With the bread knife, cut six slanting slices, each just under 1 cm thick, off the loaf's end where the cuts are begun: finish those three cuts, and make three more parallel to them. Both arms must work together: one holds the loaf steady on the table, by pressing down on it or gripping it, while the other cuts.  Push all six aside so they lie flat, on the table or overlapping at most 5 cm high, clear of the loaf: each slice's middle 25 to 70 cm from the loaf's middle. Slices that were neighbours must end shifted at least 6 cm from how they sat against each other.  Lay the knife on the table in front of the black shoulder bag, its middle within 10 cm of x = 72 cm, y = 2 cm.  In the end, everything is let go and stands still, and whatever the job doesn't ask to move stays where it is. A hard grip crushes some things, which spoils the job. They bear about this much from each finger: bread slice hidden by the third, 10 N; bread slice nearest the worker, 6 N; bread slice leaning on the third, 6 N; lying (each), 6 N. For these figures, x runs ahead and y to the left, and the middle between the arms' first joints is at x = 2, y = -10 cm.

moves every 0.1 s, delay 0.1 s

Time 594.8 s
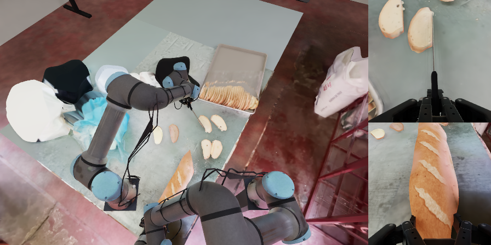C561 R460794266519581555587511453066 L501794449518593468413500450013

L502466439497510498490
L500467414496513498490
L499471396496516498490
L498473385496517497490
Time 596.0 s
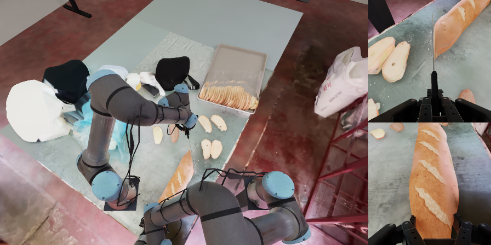C561 R460794266519581555587511453066 L497781386509589456402499479013

L500499483
L501499492
L502499496
L502499498
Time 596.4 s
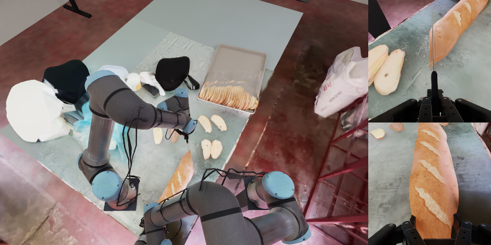C561 R460794266519581555587511453066 L496781380508589455402500482013

L502499499
hold
hold
hold
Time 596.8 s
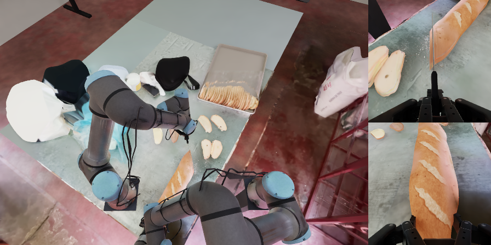C561 R460794266519581555587511453066 L497781380508589456402500482013

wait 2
L499502501498500500490
L499504500496500500490
L499508500491500499490
L499513499486500498490
L499517498482500497490
L499520498480500496490
